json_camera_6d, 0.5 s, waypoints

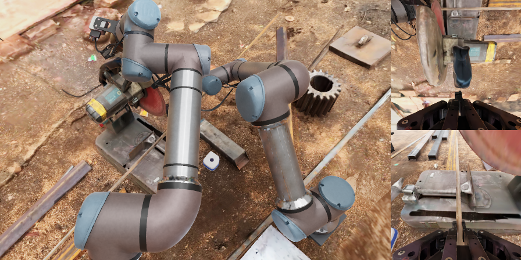R -104 -18 1419, -39 84 38, -78 -52 35, 12. L -272 -254 1036, -50 9 86, -64 64 -43, 0. Camera 1277, 0 -56 -83
{"right": {"position": [-0.104, -0.018, 1.419], "rotation": [-0.491, 0.164, -0.856, -0.781, -0.517, 0.349], "gripper": 0.012}, "left": {"position": [-0.272, -0.254, 1.036], "rotation": [0.590, 0.764, 0.261, -0.636, 0.639, -0.432], "gripper": 0.000}}

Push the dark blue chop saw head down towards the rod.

{"right": {"position": [-0.104, -0.018, 1.419], "rotation": [-0.491, 0.164, -0.856, -0.782, -0.517, 0.349], "gripper": 0.000}, "left": {"position": [-0.267, -0.245, 1.033], "rotation": [0.591, 0.763, 0.261, -0.635, 0.640, -0.433], "gripper": 0.000}}
